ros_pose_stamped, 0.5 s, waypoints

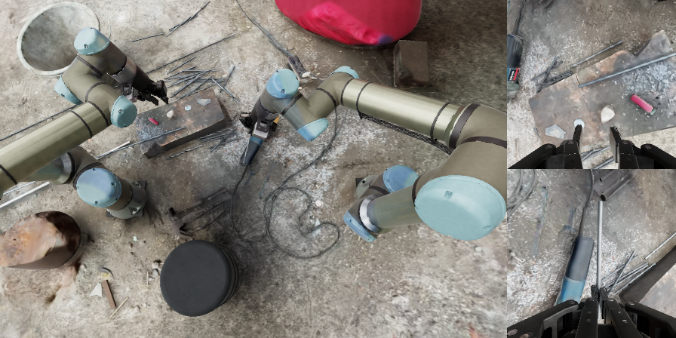R 208 -11 157, 2 28 -96, 22 93 28, 6. L 321 314 175, -1 -30 -95, -2 95 -30, 36. Camera -207 -18 1082, 28 0 -96, -1 -100 -1
right_pose: {position: {x: 0.2084, y: -0.0107, z: 0.1567}, orientation: {x: -0.112, y: -0.983, z: -0.144, w: 0.007}}
right_gripper: {position: 0.0056}
left_pose: {position: {x: 0.3212, y: 0.3138, z: 0.1752}, orientation: {x: 0.010, y: -0.988, z: 0.151, w: 0.008}}
left_gripper: {position: 0.0363}

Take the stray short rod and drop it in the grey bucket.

right_pose: {position: {x: 0.3243, y: 0.1199, z: 0.2147}, orientation: {x: -0.047, y: -0.951, z: -0.306, w: 0.002}}
right_gripper: {position: 0.0000}
left_pose: {position: {x: 0.3252, y: 0.3160, z: 0.2733}, orientation: {x: 0.002, y: -0.945, z: 0.327, w: -0.001}}
left_gripper: {position: 0.0362}
